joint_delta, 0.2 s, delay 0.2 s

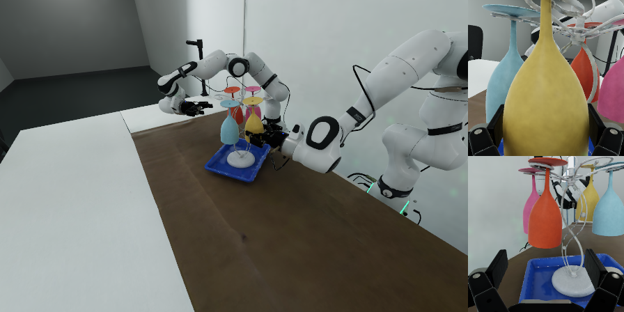R joints -19 45 -2 -78 64 45 -128, 529 -352 216, -52 84 11, 84 53 -7, 87. L joints -8 1 -22 -136 -122 114 139, 487 -10 238, 24 -97 3, -97 -24 9, 80. Camera 936 569 616, -43 -69 -58, -85 53 -1

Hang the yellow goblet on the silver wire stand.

R500500500500500500500501 L500478497474493499500460
